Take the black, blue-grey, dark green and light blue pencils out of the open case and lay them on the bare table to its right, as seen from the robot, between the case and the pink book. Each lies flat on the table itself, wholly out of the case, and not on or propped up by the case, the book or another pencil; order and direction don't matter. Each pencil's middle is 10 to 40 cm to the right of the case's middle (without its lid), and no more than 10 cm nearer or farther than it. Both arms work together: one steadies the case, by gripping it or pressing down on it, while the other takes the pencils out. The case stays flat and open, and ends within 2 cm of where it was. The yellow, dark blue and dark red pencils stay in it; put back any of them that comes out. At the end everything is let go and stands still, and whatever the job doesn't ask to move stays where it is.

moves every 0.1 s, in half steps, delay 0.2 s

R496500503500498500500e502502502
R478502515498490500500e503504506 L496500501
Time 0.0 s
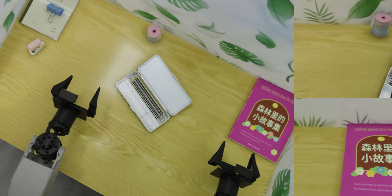C585 R567741237536537586592501461089e499727094 L452737284537537585592502460090e396726136

R462502532496480498500e508508515 L496500501
R446502546494470497500e515512524
R429508554492462497500e520516531
R421510555489458495500e526516535
R415514554485454494500e531518542
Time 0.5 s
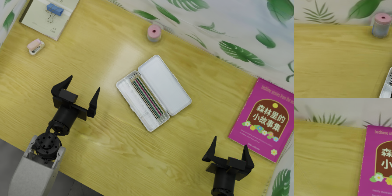C585 R559741243522540589597498477089e501729097 L452737284537537585592502460090e396726136

R413516548482452496500e533518546
R416518540480454496500e536518551
R420522530476456495500e536516551
R423524523474456495500e538514551
R434520514474460495500e538512553
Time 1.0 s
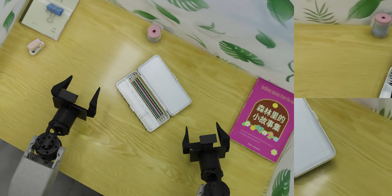C585 R540745253492552585599493514089e508733106 L452737284537537585592502460090e396726136

R445518507474464495500e536510549
R453516502474470497500e535508547
R462514499476474497500e531506542
R472510497480480498500e526504537
R478506495482484498500e521502529
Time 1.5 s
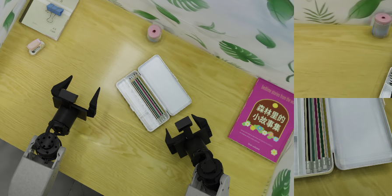C585 R523752255467573560586498550089e517736119 L452737284537537585592502460090e396726136

R482504496486490500500e515502522
R486502498494494501500e508500513
R492502499e501500504
R492502497
R490502497
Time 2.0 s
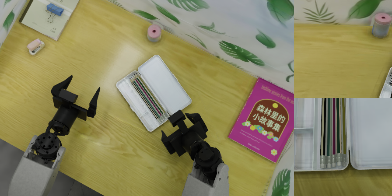C585 R520752255463579548581502558089e522736125 L452737284537537585592502460090e396726136

R490504497
R490502497
R492502499
R494502499
hold
hold
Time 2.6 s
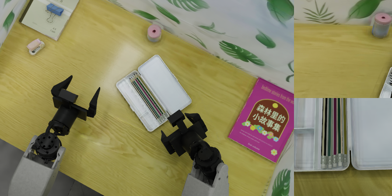C585 R519752255463580548581502558089e522736125 L452737284537537585592502460090e396726136

hold
R484502512496500503460 L508506497498506502460
R469504524493498507460 L519514496496510501460
R446508544490498513460e448506562 L537528493493522505465
R438504563492500515460e427504582 L554538491491530507486
R418506573489500521476e422500589 L570550489489542509500
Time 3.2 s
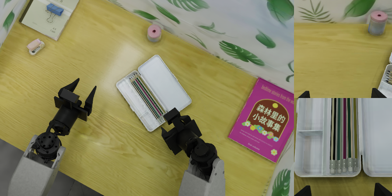C585 R515755256460581543580508560046e520736129 L455739284540538583590501456048e393727138

R412504572489498521492 L578556490487546510500
R443508555492500515500 L572554491489542511500
R471516539495500509500 L559542497491536509500
R494520517 L538528499493526507500
R502524502e477498503 L526520503495516505500
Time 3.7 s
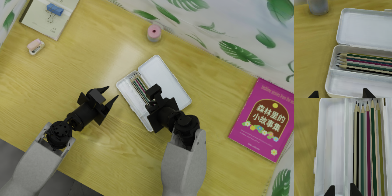C585 R498758270448577536577523559013e508736145 L473751279563549559568500427039e383729152

R502514498e482498498 L512508503500506502500
R498504500 L502504502
L500504498
L500506498
L500504498
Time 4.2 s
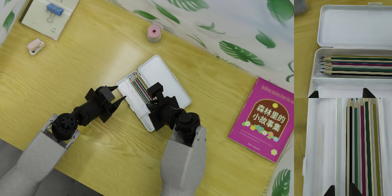C585 R499762270448578536577525558013e505736147 L478754279568552552561500421039e381730161

L500504498
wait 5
R500502500 L502506502
R500504500 L506512503
R502506498 L513524506500502500500
R502510498 L519532510
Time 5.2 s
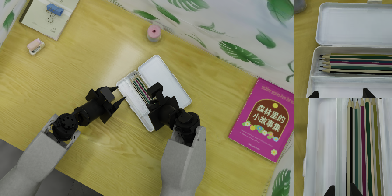C585 R499762270448578536577525558013e505736147 L478756279568553551561500421039e381730161

R504514499 L518534514
R504516497 L520532515500502500500
R507518495 L515528510
R507518493 L509524507
R505516493 L500518502
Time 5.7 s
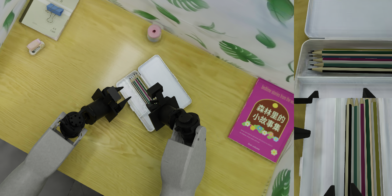C585 R499764270448578536577524559013e505736146 L482764280568553550559499419039e383731163

R505514493 L496516500
R505512495 L492516497
R504510497 L492516497
R504506499 L492516497
R504504499 L494516497
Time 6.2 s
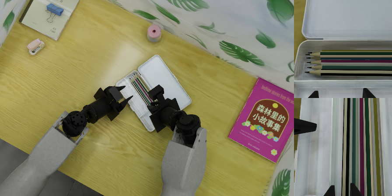C585 R500766269448577536577525559013e505736145 L483766281570551551559500419039e384731164

R502502498 L494516497
R502502498 L492514497
R504502499 L492514497
L492516497
L494514497
L494514497
L494512497
L494512497
L494512497
L494512497
L494512497
L494512497
L496512498
L496512498
L494512497
R500506500 L496506500
R502510500 L500502500
R498510498
R497506494
R495502495
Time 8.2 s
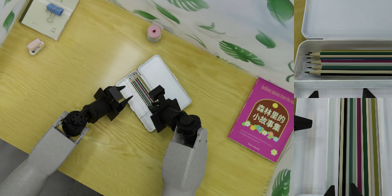C585 R501767269448577536577524559013e505736145 L483766281570551550559500419039e384731164

R496502498
hold
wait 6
R500506496
R503512492
R501514490
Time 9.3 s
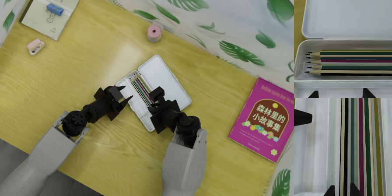C585 R501769268448578536577525558013e504736144 L483766281570551550559500419039e384731164

R505514491
R503510494
R502506496
R502504498
hold
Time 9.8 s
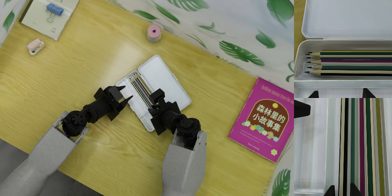C585 R501771267448577536577524559013e504736143 L483766281570551550559500419039e384731164

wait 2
R500502498498500500493
R500502498498500500493 L498502500
R500492502
R501482506
R503468506
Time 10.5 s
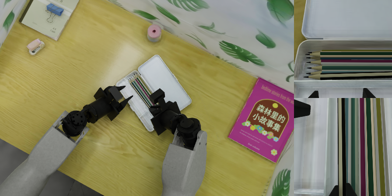C585 R501771267448577536577525559006e504736143 L483766281570551550559500419039e384731164

R505460505
R505456507502500498507
R505462507
R502478502
R502490500
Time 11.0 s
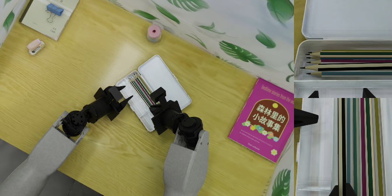C585 R501765267447577535577526558006e505736144 L483766281570551550559500419039e384731164

R502496500
hold
R500496500
hold
hold
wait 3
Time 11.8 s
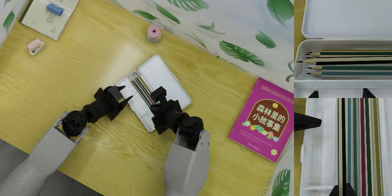C585 R502763267447577535577526558006e506736144 L483766281569551550559500419039e384731164

hold
R518498488502500498500
R535494474505500495500
R565488450510500487500
R589488430512502481500
R605498418515502478500
R609506415515502478500e512496407
R606512412515500478500e506492406
